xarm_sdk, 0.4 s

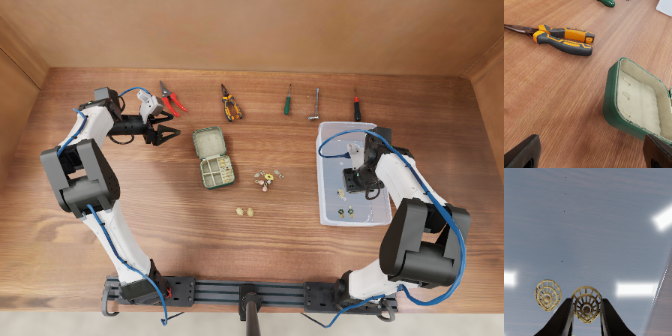R 307 -304 39, 5 -3 -100, 11 -99 4, 19. L 471 255 95, 33 -81 -48, -86 -47 20, 68. Camera 31 -4 857, 37 1 -93, 3 -100 0
right.set_servo_cartesian([307.2, -303.6, 39.1, 178.0, -2.8, 6.6])
right.set_gripper_position(167)
left.set_servo_cartesian([470.6, 255.2, 95.1, 158.0, -58.5, -42.6])
left.set_gripper_position(610)

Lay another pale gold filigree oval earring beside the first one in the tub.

right.set_servo_cartesian([300.5, -303.3, 19.9, 179.8, 0.2, 5.0])
right.set_gripper_position(139)
left.set_servo_cartesian([470.7, 255.2, 95.3, 158.1, -58.5, -42.8])
left.set_gripper_position(615)
